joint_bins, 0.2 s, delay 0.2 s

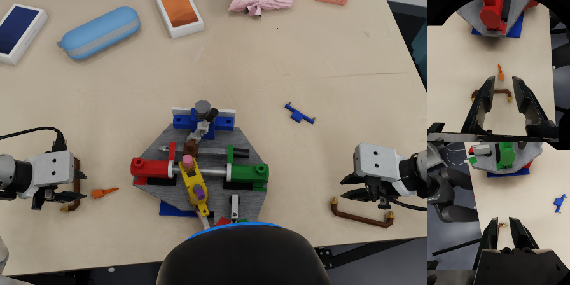R joints -59 -105 77 1 56 -9 65, 225 -234 109, 16 60 -79, 97 -25 0, 20. L joints -88 70 -130 48 -76 -43 -73, 293 238 85, 9 -59 -80, -99 1 -11, 31. Camera 37 23 696, 46 -5 -89, -11 -99 0

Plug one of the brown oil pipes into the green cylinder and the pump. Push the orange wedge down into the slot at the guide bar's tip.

134 131 135 136 130 116 123 60 134 124 129 135 122 133 126 100
